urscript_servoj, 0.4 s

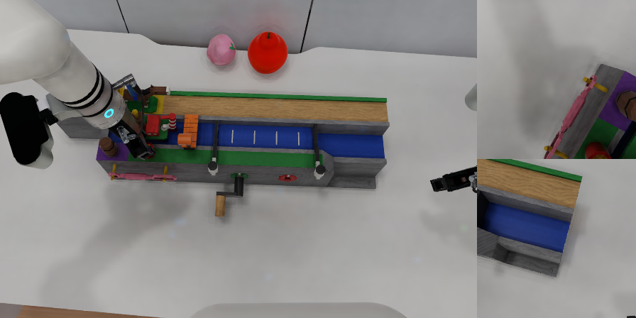R joints 54 46 -149 -105 86 53 33, 342 -275 170, 20 7 -98, 34 -94 0, 39. L joints -53 -72 130 77 97 72 21, 386 216 146, 9 -15 -98, 85 53 0, 29. Camera 112 40 771, 38 2 -93, 6 -100 0
servoj([0.9416, 0.8097, -2.6054, -1.8267, 1.4948, 0.9304, 0.5842]) # right
rq_move(93) # right
servoj([-0.9185, -1.2502, 2.2728, 1.3474, 1.6856, 1.2600, 0.3632]) # left
rq_move(136) # left

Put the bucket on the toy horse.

rq_move(90) # right
servoj([-0.9182, -1.2515, 2.2729, 1.3450, 1.6858, 1.2598, 0.3632]) # left
rq_move(209) # left
